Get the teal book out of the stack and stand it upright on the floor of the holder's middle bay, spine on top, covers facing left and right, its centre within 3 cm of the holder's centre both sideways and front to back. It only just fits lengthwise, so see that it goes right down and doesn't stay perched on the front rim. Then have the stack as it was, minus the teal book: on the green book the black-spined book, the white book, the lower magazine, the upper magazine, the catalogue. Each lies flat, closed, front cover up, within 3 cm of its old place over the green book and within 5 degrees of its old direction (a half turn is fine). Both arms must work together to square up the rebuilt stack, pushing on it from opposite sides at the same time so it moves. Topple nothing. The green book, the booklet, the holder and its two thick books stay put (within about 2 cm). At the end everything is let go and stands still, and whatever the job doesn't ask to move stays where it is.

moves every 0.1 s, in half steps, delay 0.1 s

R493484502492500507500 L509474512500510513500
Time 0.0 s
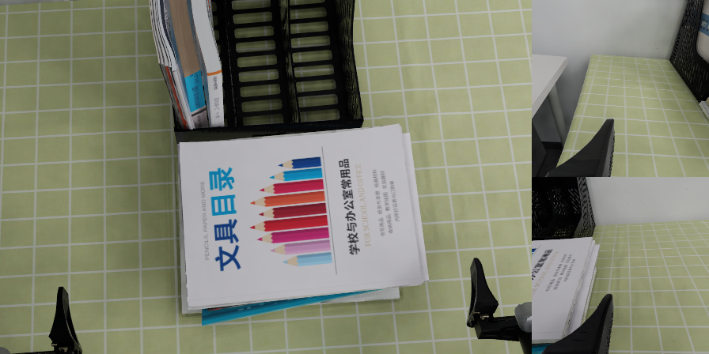C573 R576735299490535593599506509100 L430733288497529596599491506100

R488468503482500514500 L516450525503518525500
R481462505477500520500 L523434535508526536500
R478466509476502522500 L529426542513528540500
R477480510476502525500 L533440543515530539487
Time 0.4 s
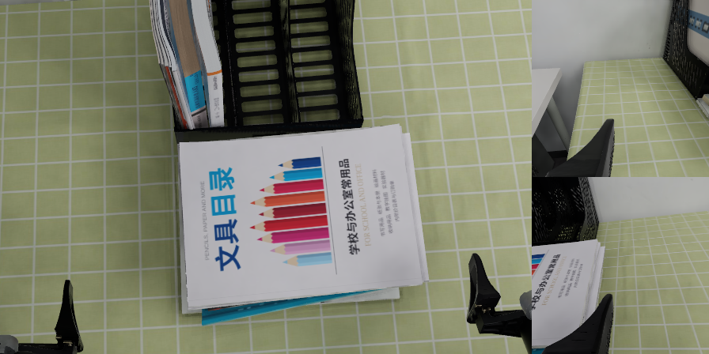C573 R573730300486544589599515508100 L433727293503530595600507495100

R479486511475502526500 L536452542515530539487
R478494513475500523500 L540462540515530539484
R478498513476500525500 L541466539515530539489
R478502513477500527500 L543472535517530538485
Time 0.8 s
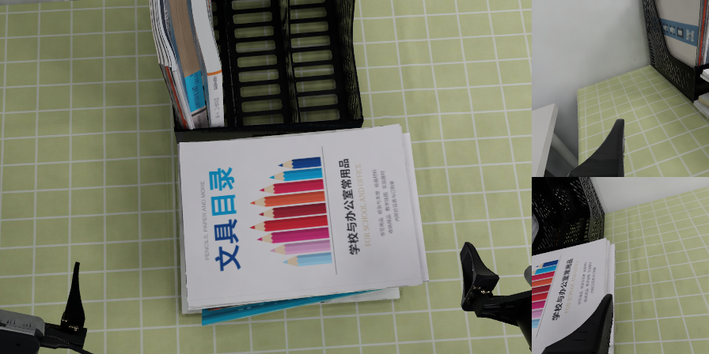C573 R570729302481553582596529503100 L439723299512527596594529480078

R479504514477500527500 L545478534518532536489
R481508515477498527500 L547484531518532536485
R478508516479494527500 L549488527516534535489
R474506515484492528500 L549494525516534535485
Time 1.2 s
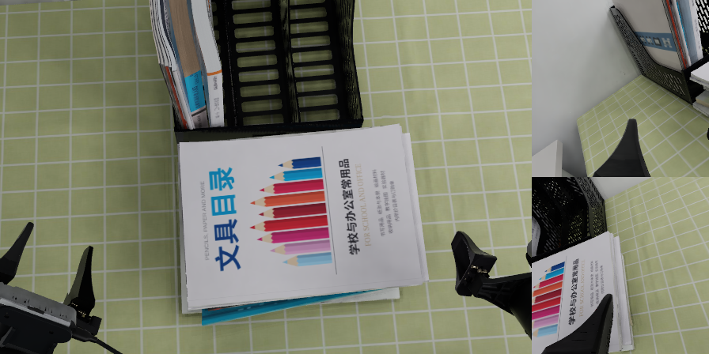C573 R567732304474561575590543496100 L446722303523523594580550468058

R474508515484492528500 L549498522515534534490
R479512514482496527500 L548500519513534532485
R481512515482496527500 L547502518514534531489
R484514515484496528500 L545502517516534532485
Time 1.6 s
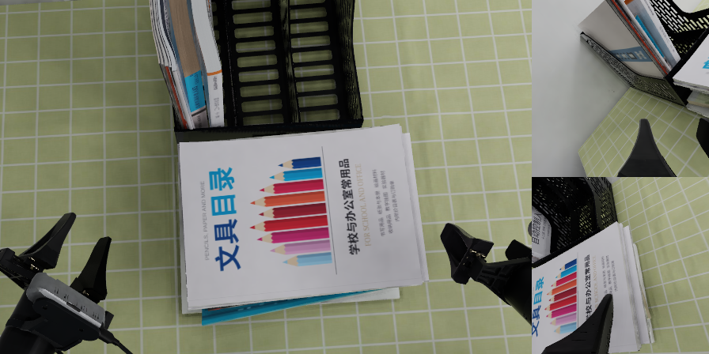C573 R563734306463564567583556492100 L453724306536525590562566458039

R484514515483496530500 L545502517516534532490
R483514512484496531500 L541504516517534530485
R483516512484496531500 L538506516515536529489
R486518512485496529500 L536508512515536529486
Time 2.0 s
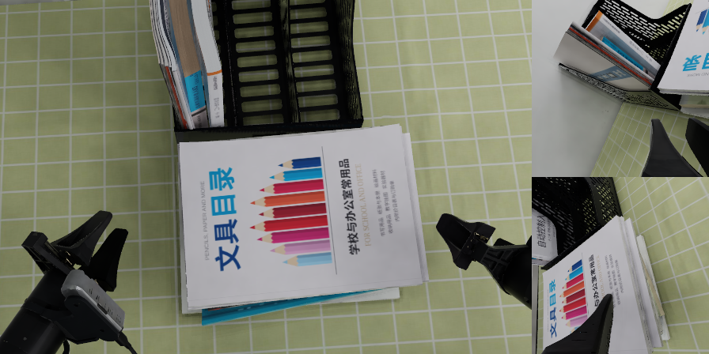C573 R562738308453564560573567486100 L460727308548527584539579453019

R486520509484496531500 L536508509515538529490
R485520506486496532500 L531512509517538528486
R484520505486496532500 L528514509515538526490
R485520504487498533500 L527514508515540526500
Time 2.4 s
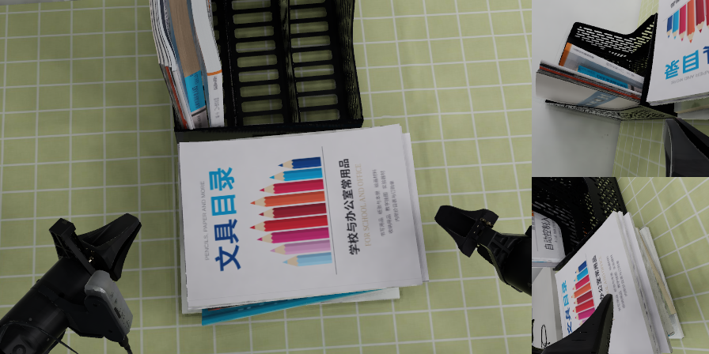C573 R560742310442561554562576480100 L465730309560530574515587453000

R485522504486498535500 L522516507516540525500
R484520501486498535500 L519520505515540524500
R484520501487498533500 L518522503516540522500
R486510499493498525500 L514522501516542522500
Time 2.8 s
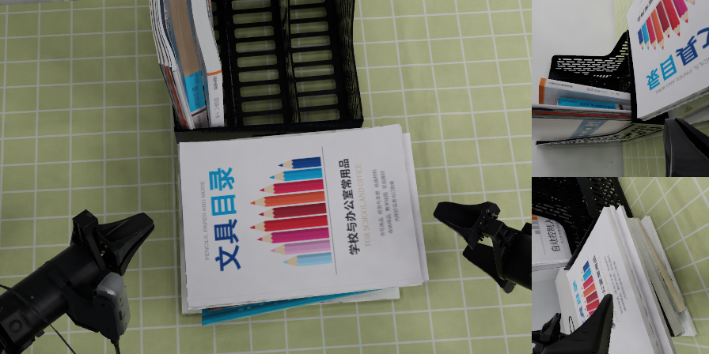C573 R559746311432555548548583472100 L468735310570536562491590457000

R490502497498498516500 L513524500514542521500
R492496497501500508500 L508524499514540518500
R492496497501500506500 L506522499514536515500
R492496497 L506518499512530511500
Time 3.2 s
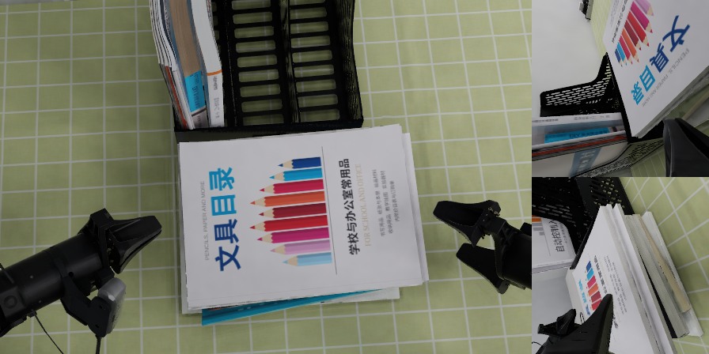C573 R559747311430553548544585471100 L469740310578541548472591468000

R492496497 L503516500510524510500
R494496495 L501514498510522507500
R494496495 L500514500508522506500
R494496495 L501514498508522506500
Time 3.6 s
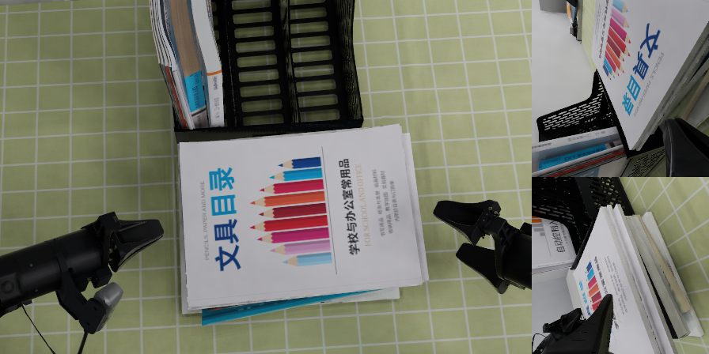C573 R559747311430553548544585471100 L469743309581544539463590477000

R494496495 L500508500505514504500
R494496495 L502502501503508500500
R492496497
R496498499 L500496503
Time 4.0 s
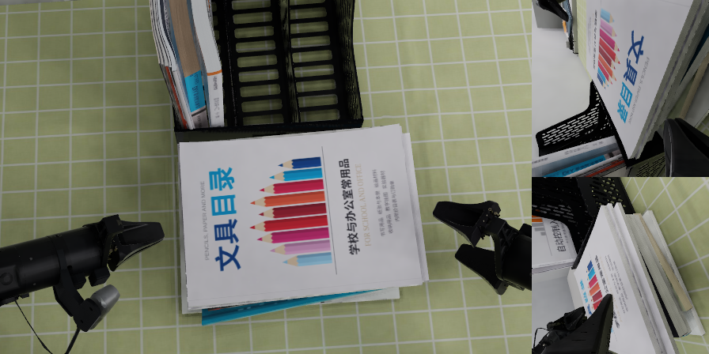C573 R558747311429552548543585471100 L469745309582545535459589481000

L500496503
L500496503
L500496503
L500496503
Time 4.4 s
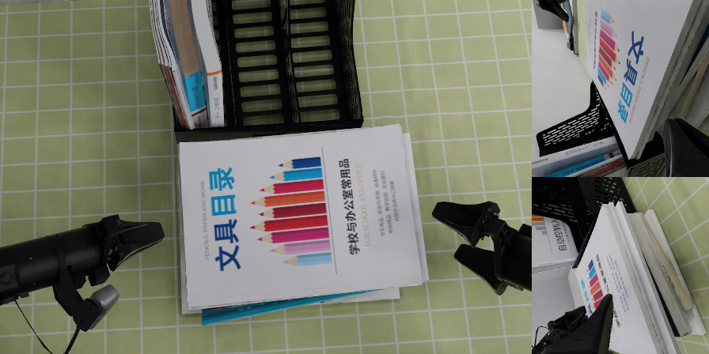C573 R558747311429552548543586471100 L469745309582545535459589482000

L500496503
L500496503
hold
hold
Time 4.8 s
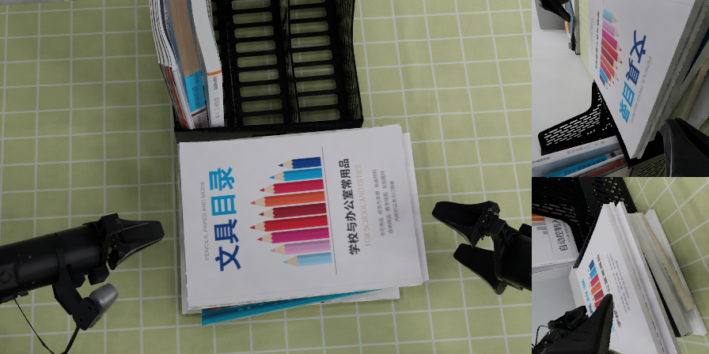C573 R558747311429551548542586471100 L469744309583544534460590482000

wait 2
R485504496500492503500 L510528503499498504500
R472510494500486503500 L519556505499498512500
R464512495502482501500 L528564506501500508500
R462514494502480501500 L531560506500502503500
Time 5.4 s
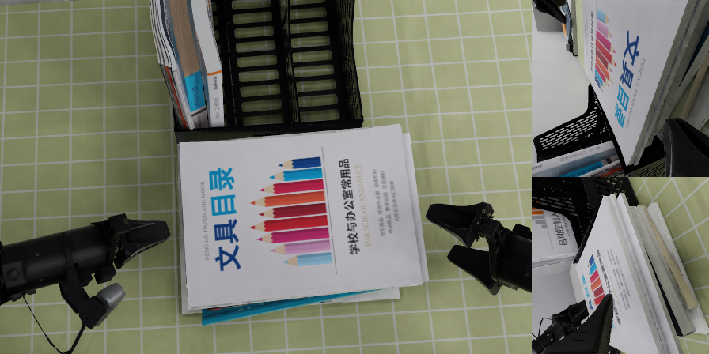C573 R554748310425550543542587474100 L472750310582546534457589483000

R464516495502480501500 L533542503501504498500
R465518496503480500500 L534528501501504496500
R466516499504482501500 L529514502
R466516502504482501500 L523504503
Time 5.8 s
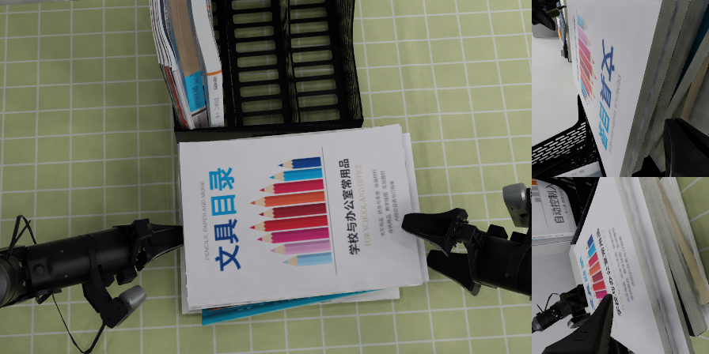C573 R547750308419548534543588479100 L477756310584545531458589484000

R475514506504488498500 L516500505
R483510510505492496500 L515498504
R488508513504496495500 L514498505
R491510516 L514498505
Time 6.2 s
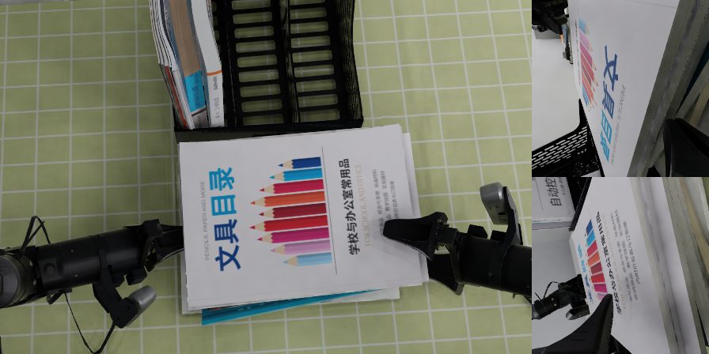C573 R543752307416547529543588482100 L480756310584544531459590485000

R491510516 L519498502
R492510514 L527496498
R498508513 L538496496
R502506511 L548494493
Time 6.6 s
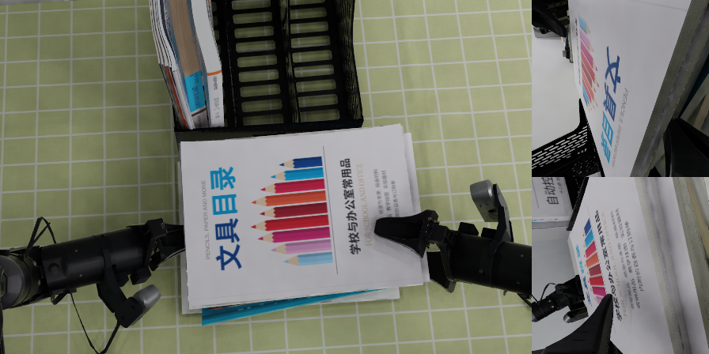C573 R541753308417547529544588482100 L481756311583545533458589483000

R501502508 L554490488
R501502508 L560490483
R500500500500500500500 L500500500500500500500
L500500500500500500500
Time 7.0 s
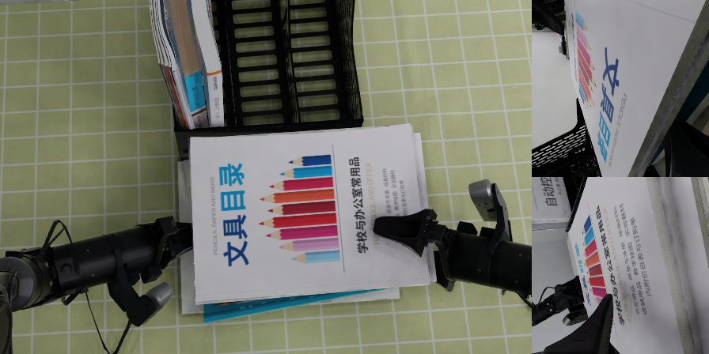C573 R541754309417547529544588481100 L484756312582546534458589482000

L500498497
L505498496
L504498498
L502500497
L514496495501504498500
L523492493502508497500
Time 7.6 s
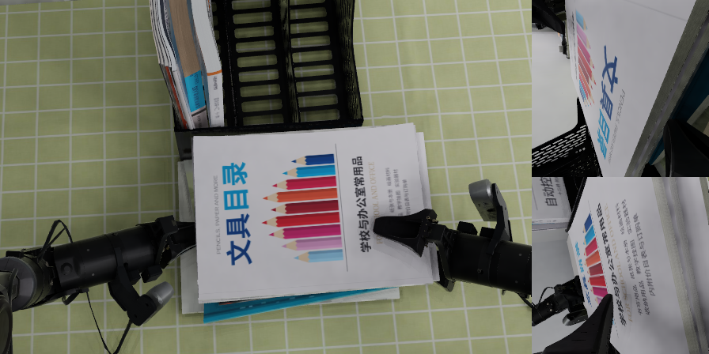C573 R541754309417547529544588481100 L483756312582546534458589483000

L530492490502506497500
L532492487
L546488482
L558486474
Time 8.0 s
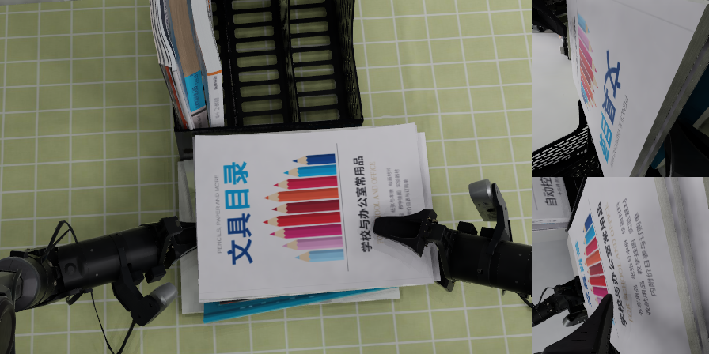C573 R541754309417547529544588481100 L485756312582545535458589482000

L541492476501508498500
L519496479501510496500
L501494478502512494500
L491492476502512494500
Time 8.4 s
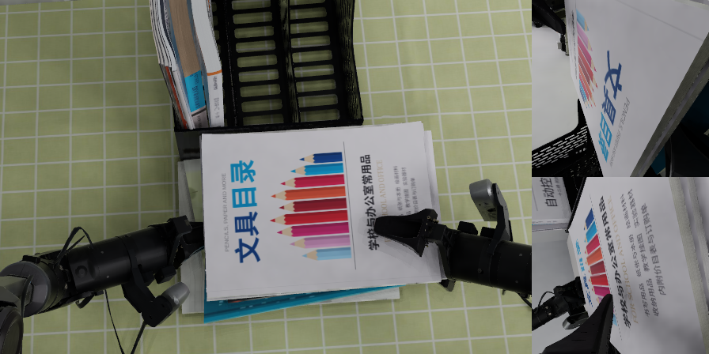C573 R541754309417547530544588481100 L487756311582546535458589482000

L484490478502510497500
L480492483
L481496485
L481496488
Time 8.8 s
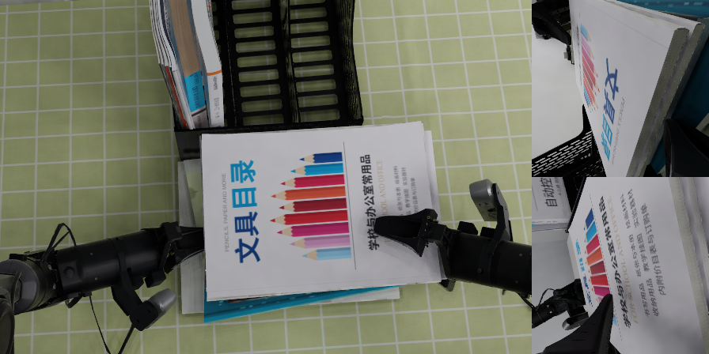C573 R541754309417547530544588481100 L484755310584544532459590485000

L482496487
L484494488
L484494488
L488494489
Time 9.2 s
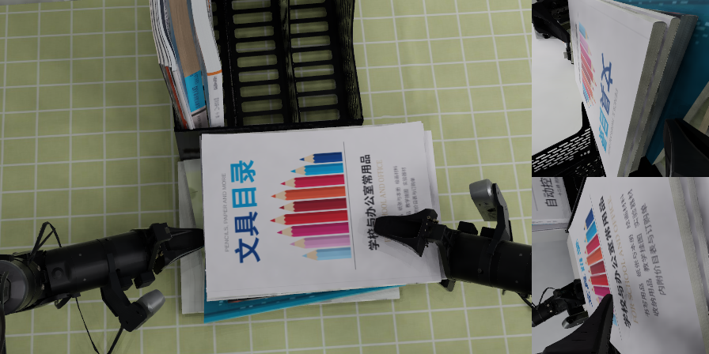C573 R541754309417547530544588481100 L481755309584544532458590486000

L496496489
L500496490
L500496490
L500496490
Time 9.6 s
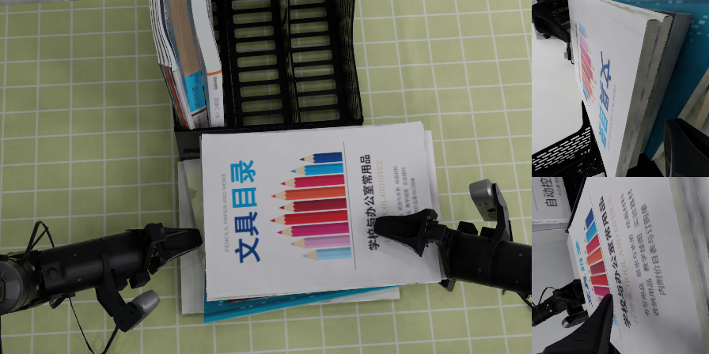C573 R541754309417547530544588481100 L480755309584544532458590486000

L500496490
L500498490
L500498490
L500498493
L502498494
L502498494
L501498496
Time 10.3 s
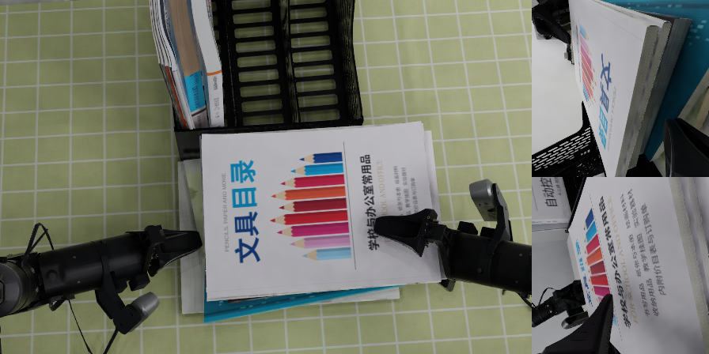C573 R541754309417547530544588481100 L480755308584544531459590485000

L501498496
L501498496
hold
hold
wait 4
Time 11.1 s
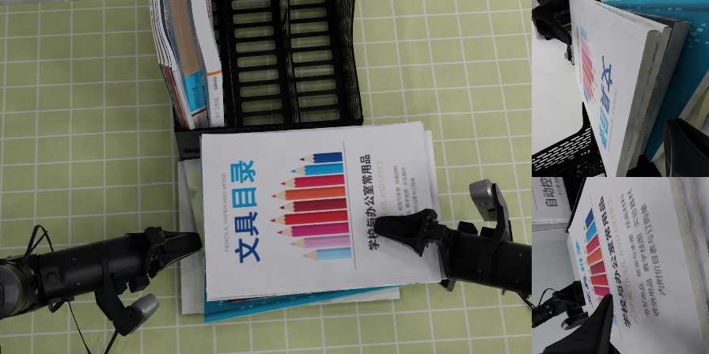C573 R541754309417547530544588481100 L480754308584544532459590485000

hold
R502504504501500498492 L503472490503492500500
R505508506504500498492 L504444478508482499500
R504508508503500500495 L503444480507480500500
R504504508504500501460 L499446474507474500514
R505504506503502500460 L497444470510468500508
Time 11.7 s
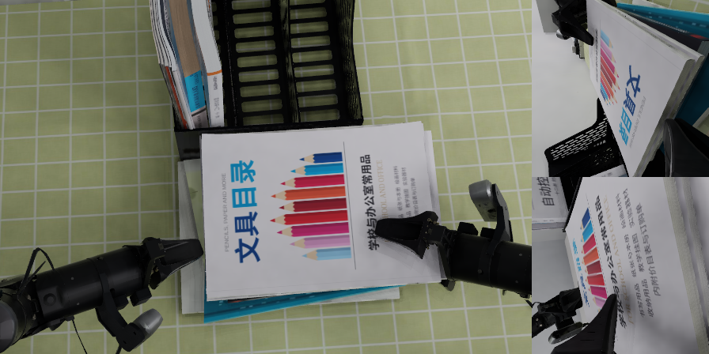C573 R542755309417548529545588482087 L481744303582541540461591487004

R504500505502502501463 L494462478506474499500
R504498505502502501460 L495468471502474497510
R504496505502502501460 L500466457502472494512
R504496505500504500460 L499474464499476494506
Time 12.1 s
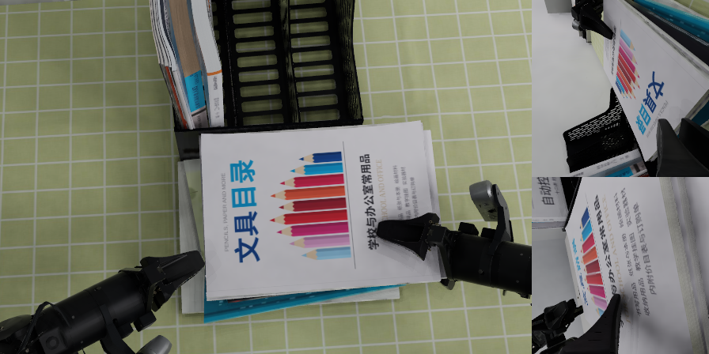C573 R542755309417548529545588483086 L482737297577538551463592488015

R502490507497504500490 L504488465490480493513
R502484507493502500490 L513494460483486492513
R501476508488502499490 L525508451476492492519
R500470510487504498490 L528520456470494493513
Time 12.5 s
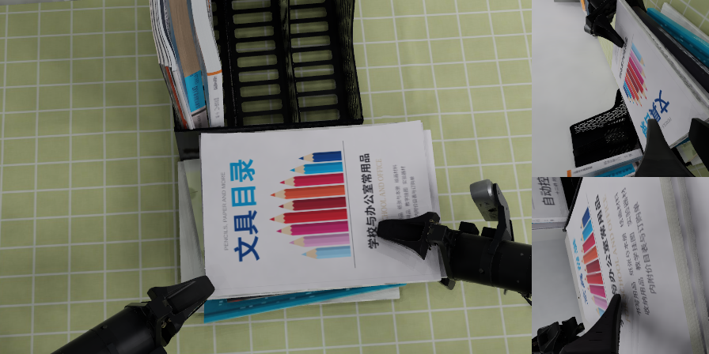C573 R542753309417549528545587481085 L486734287575536555470593480036

R500468507484504498490 L535536467471496495519
R498466506481504498490 L542544474471494498514
R500464507474504498490 L548554483474490501507
R498462506467504497490 L551558489479486501500
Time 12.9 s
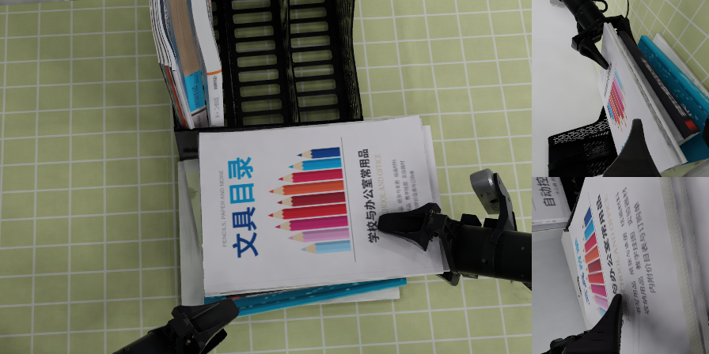C573 R541749309418553524547585475083 L493740280576543549472589465055

R498466506462504497490 L551554499486478502500
R499474504460506497490 L551544506493474502500
R502484504466506495490 L540532510498476503500
R502496504476508495490 L531526516500474503500
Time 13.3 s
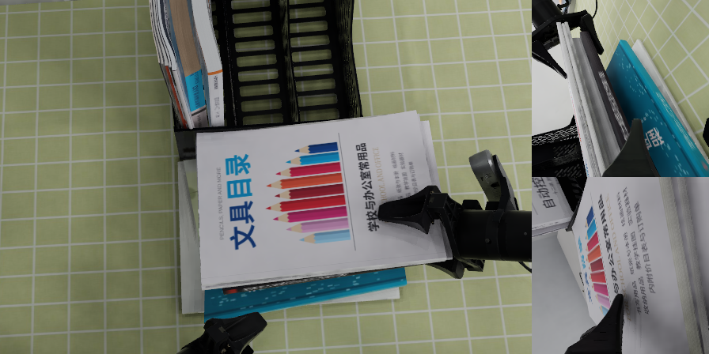C573 R541743310418556515548580464081 L500750279569549553474585455055

R503504502482508497490 L526526515502476504500
R505508504487508498490 L524524515503478502500
R505508504487508498490 L518518513503482502500
R505508504487508498490 L515514514503484502500
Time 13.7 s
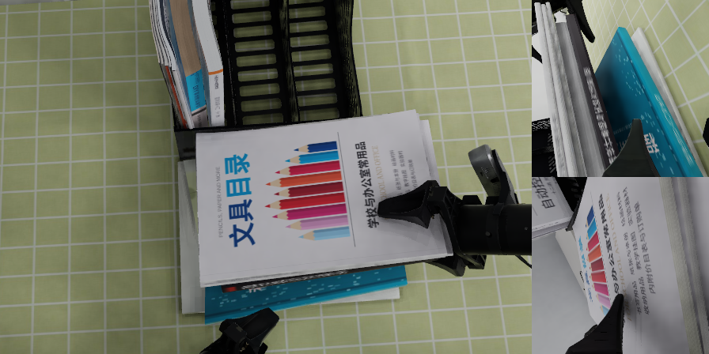C573 R541742310419556514548579463081 L503754281562550561478585453055

R505508504487508498490 L515514514503486502500
R505508504487508498490 L513514512503486502500
R505508504487508498490 L513514512504486501500
R505508504488508496490 L513514512504486501500
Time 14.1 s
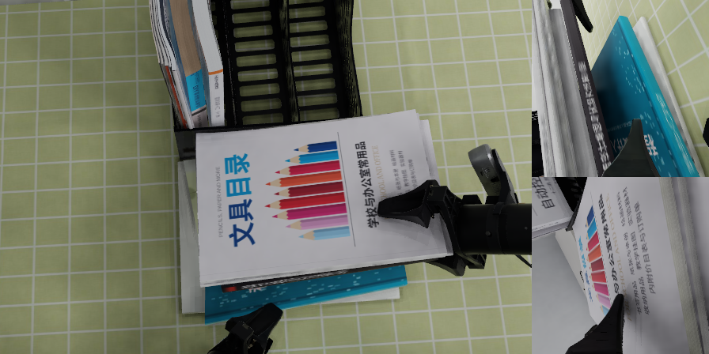C573 R541742310419556513548579462081 L504756283556549567481586453055

R503508502488508496490 L512512511503488502500
R505510504490508497490 L510506507502492501500
R505510504490508497490 L508504503
R505510504490508497490 L507502500
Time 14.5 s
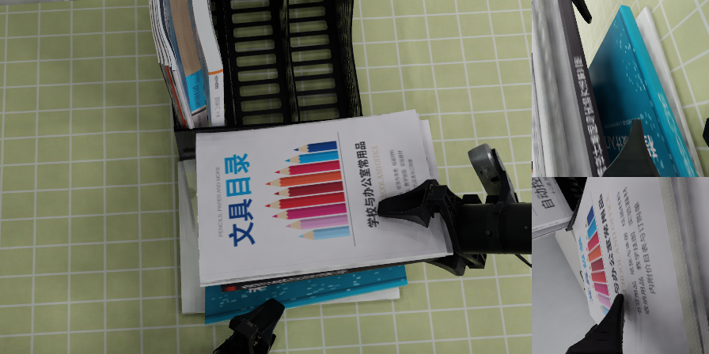C573 R540742310419556513548579462081 L504757284552548570483587453055

R505510504490508497490 L508502499
R505510504490508497490 L509502502
R505510504490508497490 L509502502
R505510504490508497490 L509502502
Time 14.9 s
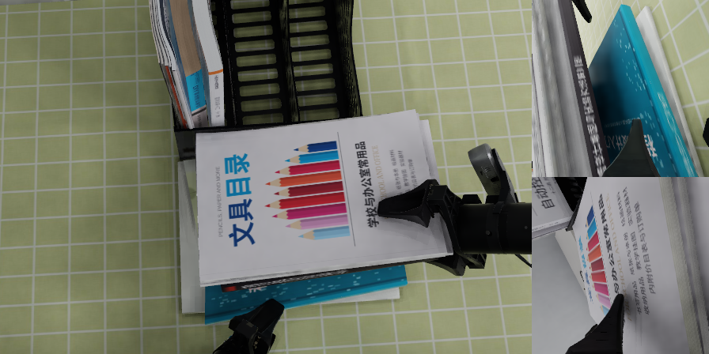C573 R540742310419556513548579462081 L504757284552548570483587453055

R505510504490508497490 L510502500
R505510504490508497490 L510504500
R505510504490508497490 L507504500
R505510504490508497490 L507502500
R505510504490508497490 L507502500
R505510504490508497490 L507502500
R505510504490508497490 L509510514
R505510504490508497490 L511518526500498500500
R505510504490508497490 L511516521
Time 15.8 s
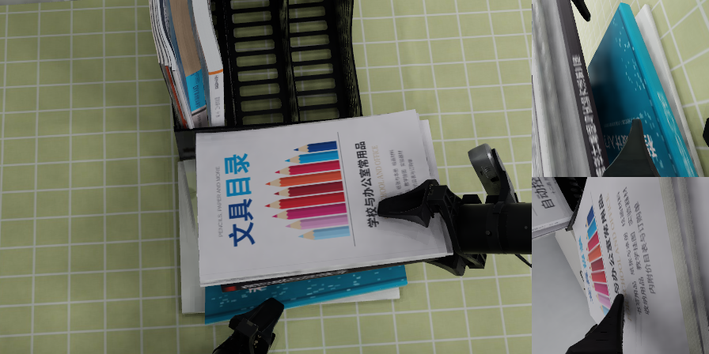C573 R540742310419556513548579462081 L504759286551549571483586453055

R505510504490508497490 L511510521
R505510504490508497490 L509506524
R505510504490508497490 L507504523
R505510504490508497490 L507504520
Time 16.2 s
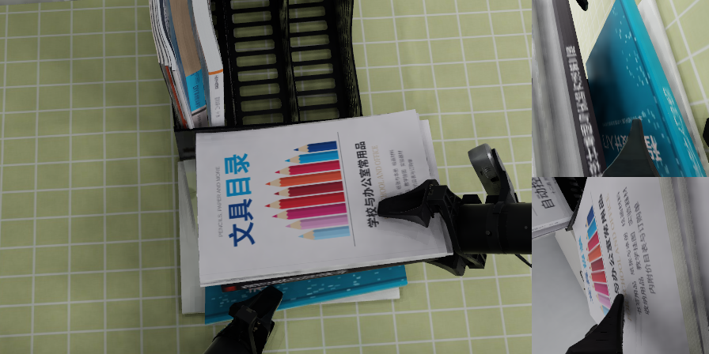C573 R540742310419556513548579462081 L504760290551549571483586453055

R505510504490508497490 L507504518
R505510504490508497490 L505504516
R505510504490508497490 L505504516
R505510504490508497490 L505506516
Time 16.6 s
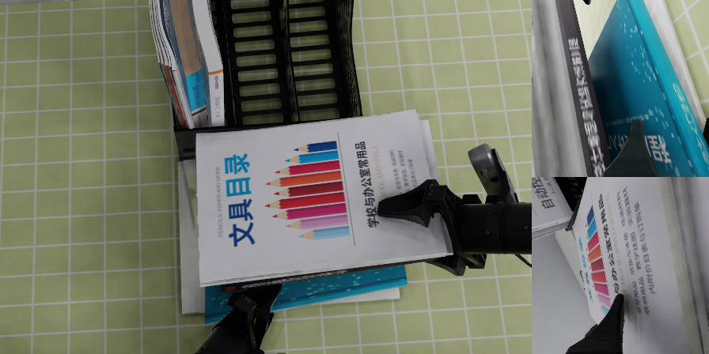C573 R540742310419556513548579462081 L504760292552548570483587453055

R505510504490508497490 L501506521
R505510504490508497490 L500504520
R505510504490508497490 L498502519
R505510504490508497490 L498502519500492500500
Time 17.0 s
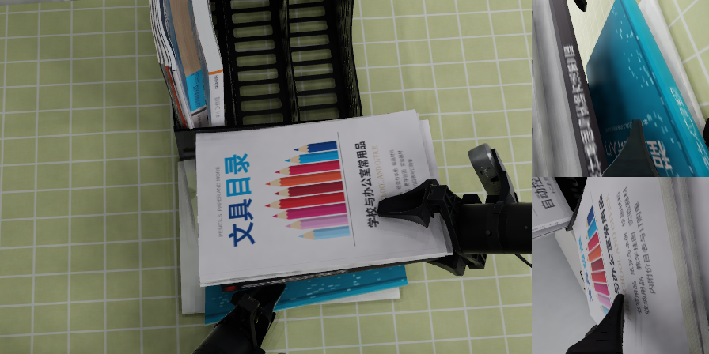C573 R540742310419556513548579462081 L505761292554549568480586453055

R505510504490508497490 L498502519500492500500
R505510504490508497490 L498500519500492500500
R505510504490508497490 L498500519500492500500
R505510504490508497490 L498500519500492497500
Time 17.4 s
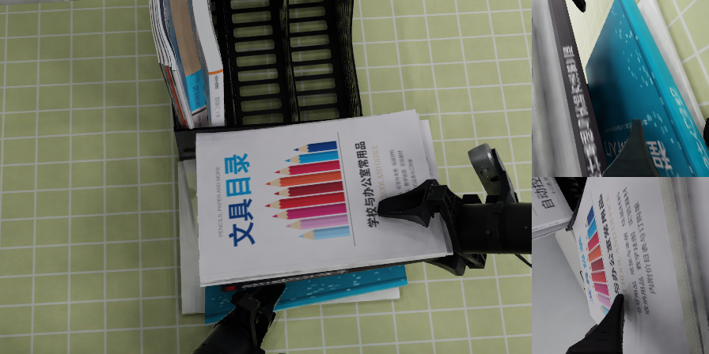C573 R540742310419556513548579462081 L505761292554549568480586454055

R505510504490508497490 L498500519500492497500
R505510504490508497490 L498500519500490497500
R505510504490508497490 L498500519500490497500
R505510504490508497490 L498500519500492497500
R505510504490508497490 L498500519500492497500
R505510504490508497490 L498500519500490497500
R505510504490508497490 L498500519500490497460
R505510504490508497490 L498500519500492497460
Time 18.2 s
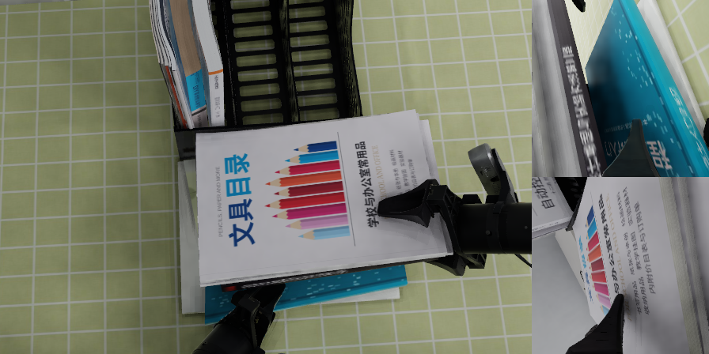C573 R540742310418556513548579462081 L504761292553550568480586452041

R505510504490508497490 L501496518501492498460
R505510504490508497490 L500490523506494499466
R505510504490508497490 L501492521506494499466
R505510504490508497490 L500492520506494499466
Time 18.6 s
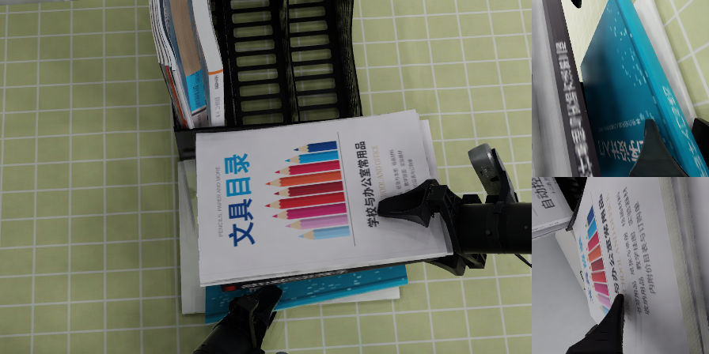C573 R540742310418556513548579462081 L504762291553551568481585451034

R505510504490508497490 L501490521506494499490
R505510504490508497490 L500492523507494500490
R505510504490508497490 L500484517510494497490
R505510504490508497490 L502476514513494492490
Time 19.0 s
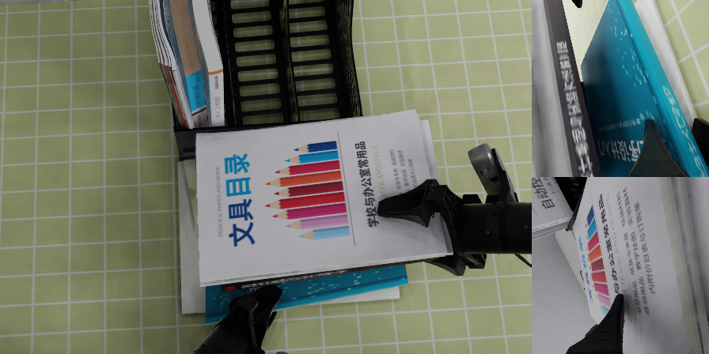C573 R540742310418556513548579462081 L504762291553551568483585450033

R505510504490508497490 L504472508517492490490
R505510504490508497490 L508470503522494491468
R503510502490508497490 L506478505517496498471
R505510504490508497490 L505490506513498502473
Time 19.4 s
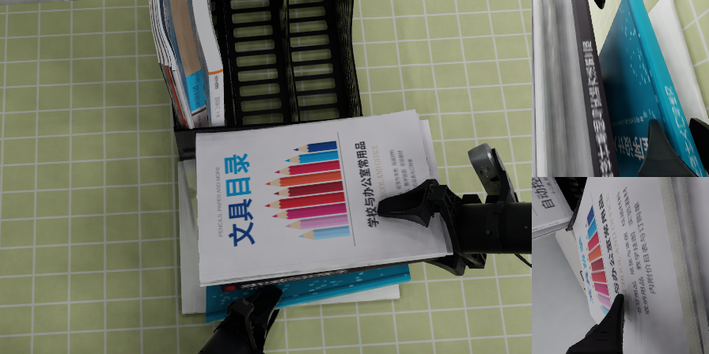C573 R540742310418556513548579462081 L505757291554541573492589456025

R505510504490508497490 L504498505508500506475
R505510504490508497490 L505500506507502508476
R505510504490508497490 L505502506506502509476
R505510504490508497490 L504502505506502509490
